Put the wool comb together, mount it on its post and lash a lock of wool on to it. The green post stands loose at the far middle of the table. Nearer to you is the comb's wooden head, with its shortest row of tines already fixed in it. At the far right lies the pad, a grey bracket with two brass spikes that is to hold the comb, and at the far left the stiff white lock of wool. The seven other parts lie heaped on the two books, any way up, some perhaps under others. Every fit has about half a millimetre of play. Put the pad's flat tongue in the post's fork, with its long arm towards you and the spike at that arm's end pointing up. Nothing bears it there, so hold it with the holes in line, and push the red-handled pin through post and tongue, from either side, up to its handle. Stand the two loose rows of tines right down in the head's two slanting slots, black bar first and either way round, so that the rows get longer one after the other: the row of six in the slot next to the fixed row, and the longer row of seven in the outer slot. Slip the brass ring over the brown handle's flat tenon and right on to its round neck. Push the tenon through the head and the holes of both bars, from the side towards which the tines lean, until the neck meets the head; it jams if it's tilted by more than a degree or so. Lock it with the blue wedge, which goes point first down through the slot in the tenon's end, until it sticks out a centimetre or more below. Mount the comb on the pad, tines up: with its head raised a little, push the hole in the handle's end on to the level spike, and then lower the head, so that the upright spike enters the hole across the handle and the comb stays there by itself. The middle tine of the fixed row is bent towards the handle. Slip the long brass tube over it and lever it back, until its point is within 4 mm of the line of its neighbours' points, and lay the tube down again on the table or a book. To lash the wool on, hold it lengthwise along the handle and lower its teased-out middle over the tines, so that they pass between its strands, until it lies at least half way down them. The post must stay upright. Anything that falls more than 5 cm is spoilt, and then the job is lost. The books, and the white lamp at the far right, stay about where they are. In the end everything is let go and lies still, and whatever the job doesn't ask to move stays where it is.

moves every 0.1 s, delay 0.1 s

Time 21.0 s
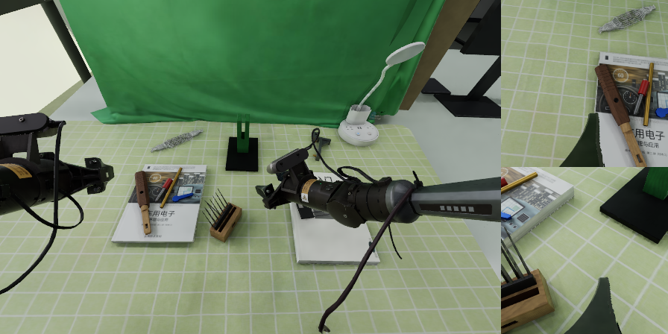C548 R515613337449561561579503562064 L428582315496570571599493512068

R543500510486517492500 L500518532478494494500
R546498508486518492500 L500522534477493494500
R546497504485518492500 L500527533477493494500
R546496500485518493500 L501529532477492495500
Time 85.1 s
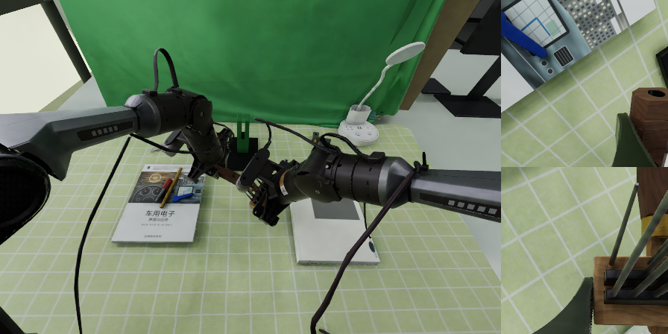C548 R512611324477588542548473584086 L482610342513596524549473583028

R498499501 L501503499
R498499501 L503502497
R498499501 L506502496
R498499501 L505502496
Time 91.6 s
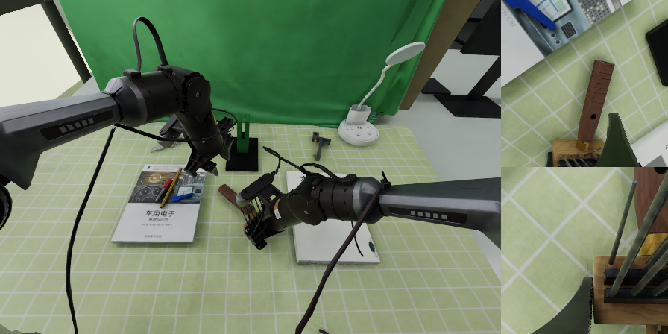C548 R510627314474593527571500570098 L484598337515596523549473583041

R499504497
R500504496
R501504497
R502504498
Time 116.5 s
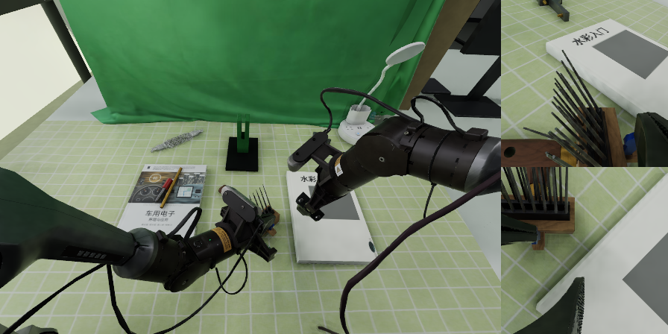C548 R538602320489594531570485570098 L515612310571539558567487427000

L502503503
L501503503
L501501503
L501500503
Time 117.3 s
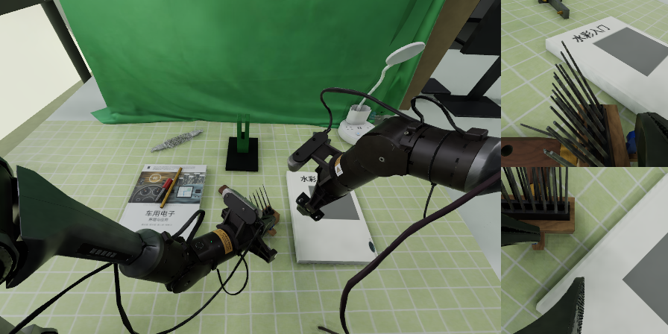C548 R538602320489594531570485570098 L515614311571539559567487427000

L500499503
L500499502
L501499501
L501498501
L501498501
hold
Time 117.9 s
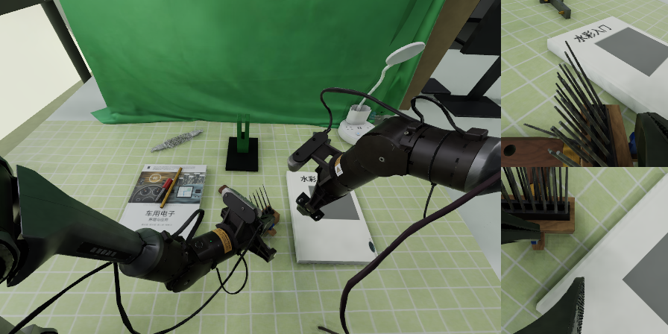C548 R538602320489594531570485570098 L515614311571539559567487427000

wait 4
R505499498500502501500 L500497500
R510498496501504502500 L499494499
R522496491502510503500 L494489495
R532495486503515505500 L489484491
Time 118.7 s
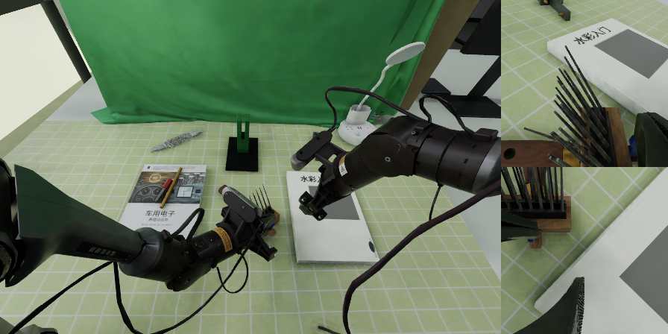C548 R541600318489594533573485567098 L515612311571538559567487427000

R538493484505519506500 L483486486499500501540
R540492485506520506500 L479491482498500502540
R529494490505515505500 L483497485498500502540
R529494490504514505500 L484499487497500503533
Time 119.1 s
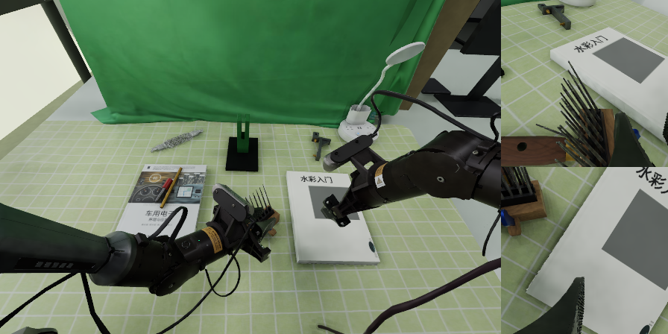C548 R552598314491592539585487551098 L511607308572537559567487427037

R532494488505515505500 L484500489496499503519
R526496489504513504500 L487501491496499503507
R528496488504515505500 L485502491495499504500
R532495487504516505500 L482502491495498505500
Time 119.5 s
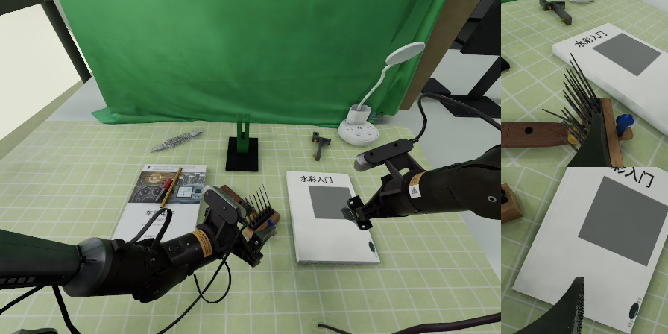C548 R562595310493589545593490535098 L507606305571540558567487427063

R527496490503513504500 L483502492495498504500
R528496488503514504500 L477502490493497505500
R531496485503516505500 L470501488491495507500
R526497486502513505500 L473502489492496506500
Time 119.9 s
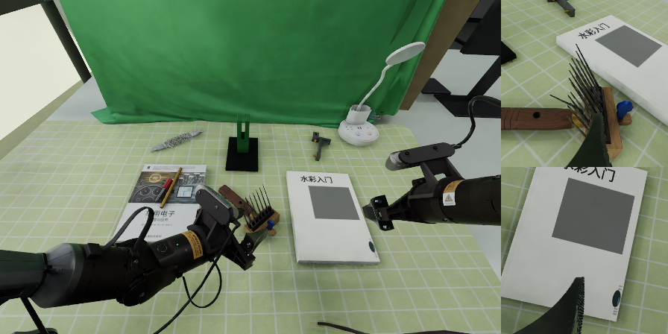C548 R573592307498586552598492518098 L502604303568546558569486429063

R527498485502514505500 L467504487490495508500
R530497484502515506500 L461505485489495510500
R523499487501511504500 L469505486490496508500
R515500489501507503500 L469508487489496508500
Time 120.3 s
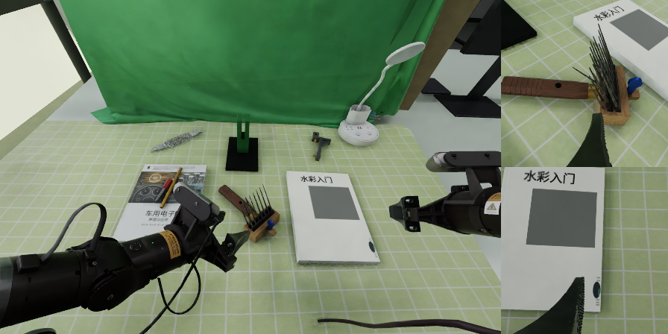C548 R582590303502584555600497502098 L493603300562554557573486434063

R510502491500505503500 L467508487489496508500
R507503493500503502500 L459508489487495510500
R502504496 L455508490485495512500
R498504498 L454507494483494512500
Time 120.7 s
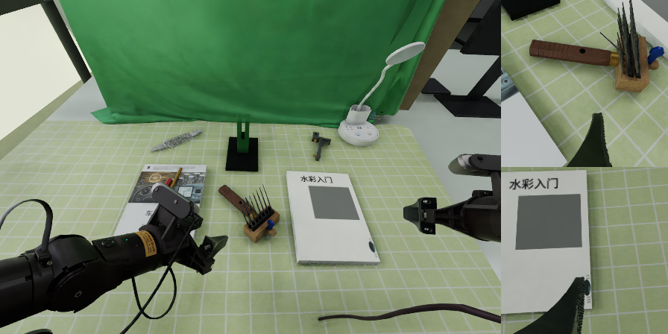C548 R586589301503582556600499495098 L480605298551568553580487441063

R498504498 L456504498483494512500
R498504498 L469502498487496509500
R498504498 L471502504487497509500
R498503499 L468502510486496510500
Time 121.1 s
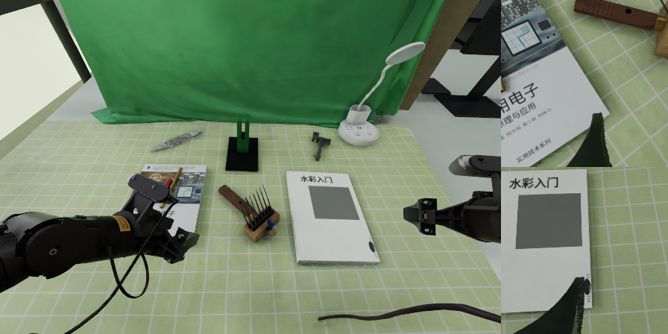C548 R586589300503583556600500495098 L468605299539580545585487449063

R499502499 L473502510488497509500
L474504514487497509500
L474505519486497510500
L475504519487496509500
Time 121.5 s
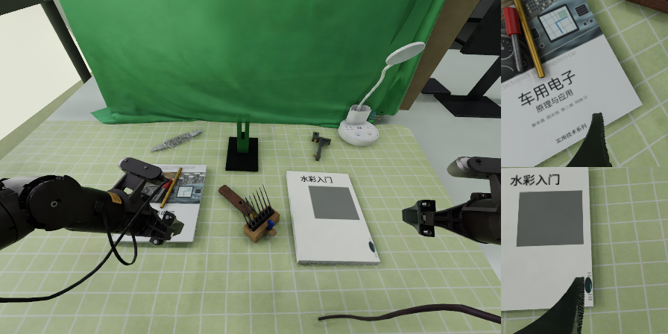C548 R586590300502583556600500496098 L458605305528589536589490456063

L477505522487496509500
L477507526486496509500
L477507528485495509500
L479508527487495509500
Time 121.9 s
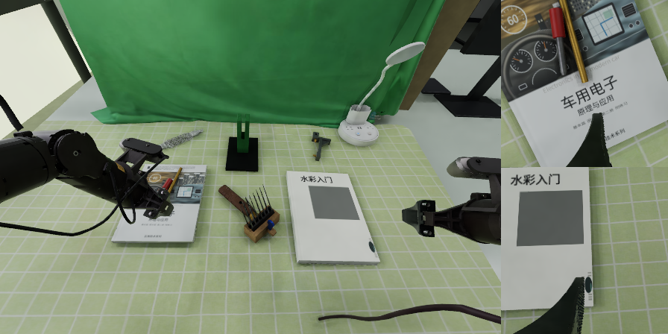C548 R586590300502583556600500496098 L451606316517595526592494460063

L483509522488495508500
L486509517490496506500
L489508513491497505500
L491506509492497504500
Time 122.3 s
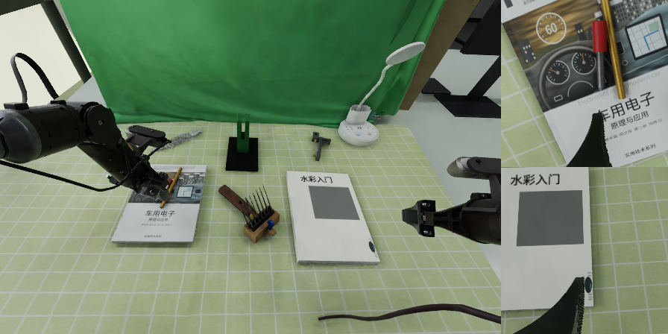C548 R586590300502583556600500496098 L446608324509598517594498465063

L493505507493498503500
L494504504494498502500
L495504503495498502500
L495504502495498502500
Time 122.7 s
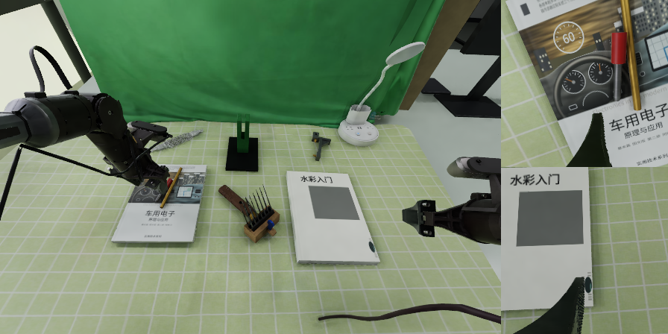C548 R586590300502583556600500496098 L444609328506599514594499467063

L495504502495498502500
L495504502495499502500
L497503500496499501500
L498503498496499501500
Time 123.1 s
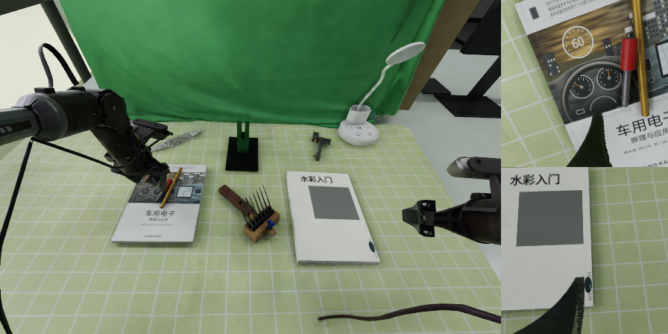C548 R586590300502583556600500496098 L443610331504599512595500468063

L499502496497499501500
L499502495497499500500
L500502495
L500502495
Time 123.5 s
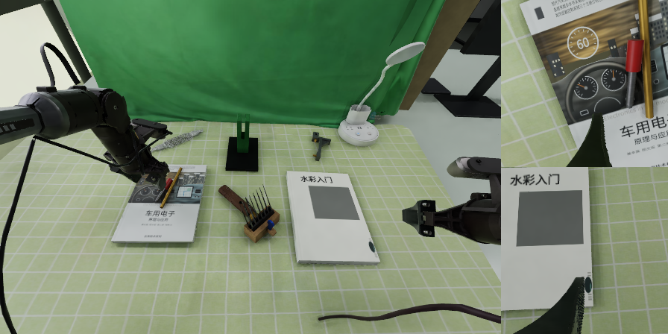C548 R586590300502583556600500496098 L442610331503599511595501468063

L500502496
L500501497
hold
hold
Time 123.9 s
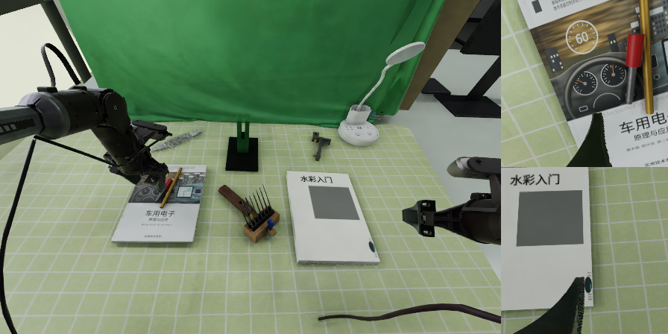C548 R586590300502583556600500496098 L442610330503600509595500468063

hold
hold
L501503500500500500460
L501506500500500500460
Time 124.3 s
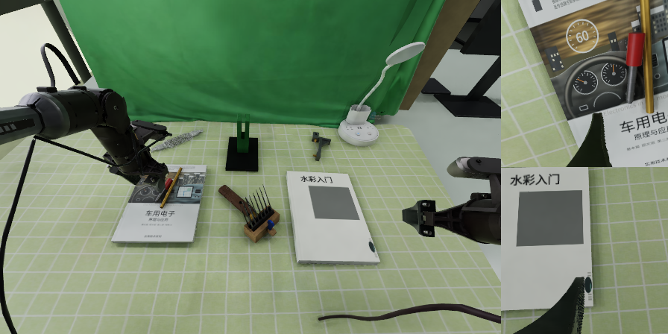C548 R586590300502583556600500496098 L442610330503600509595500469056

L501514499500500500464
L502521497499499500483
L502526498500499500494
L502525500
